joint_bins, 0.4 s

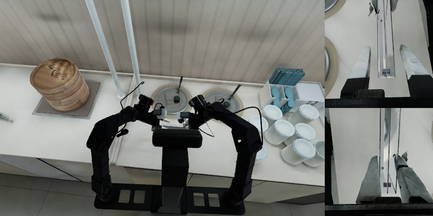R joints 37 106 -95 54 17 -47, 282 -76 183, 2 48 -88, 100 -8 -2, 22. L joints -31 106 -80 23 -46 49, 291 15 198, -7 -85 -52, -100 9 -1, 41. Camera -140 31 1021, 55 2 -84, 2 -100 0

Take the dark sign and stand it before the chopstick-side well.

128 130 124 132 128 128 0 135 124 123 143 123 136 158
